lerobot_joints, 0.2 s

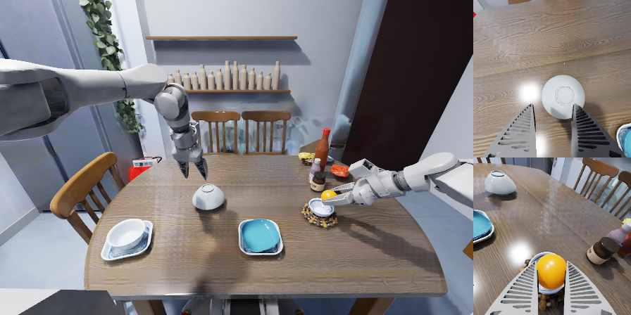R joints -80 -60 0 -100 18 -34 54, 342 -332 108, 56 45 -70, 75 -64 19, 51. L joints -13 38 99 -69 -140 62 46, 402 190 168, 30 -4 -95, -18 -98 -1, 71. Base. Camera -243 24 592, 88 0 -47, 0 -100 0
{"right_j1.pos": -79.9, "right_j2.pos": -60.0, "right_j3.pos": 0.3, "right_j4.pos": -99.6, "right_j5.pos": 17.8, "right_j6.pos": -33.8, "right_j7.pos": 53.6, "right_grip.pos": 42, "left_j1.pos": -12.9, "left_j2.pos": 38.0, "left_j3.pos": 99.5, "left_j4.pos": -68.7, "left_j5.pos": -140.0, "left_j6.pos": 61.9, "left_j7.pos": 46.2, "left_grip.pos": 59, "forward.pos": 0.0, "left.pos": 0.0, "turn_left.pos": 0.0}

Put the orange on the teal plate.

{"right_j1.pos": -81.9, "right_j2.pos": -59.4, "right_j3.pos": 1.0, "right_j4.pos": -104.7, "right_j5.pos": 18.3, "right_j6.pos": -36.5, "right_j7.pos": 52.0, "right_grip.pos": 37, "left_j1.pos": -15.1, "left_j2.pos": 38.4, "left_j3.pos": 101.7, "left_j4.pos": -69.4, "left_j5.pos": -140.6, "left_j6.pos": 61.3, "left_j7.pos": 45.2, "left_grip.pos": 60, "forward.pos": -0.1, "left.pos": 0.0, "turn_left.pos": 0.0}
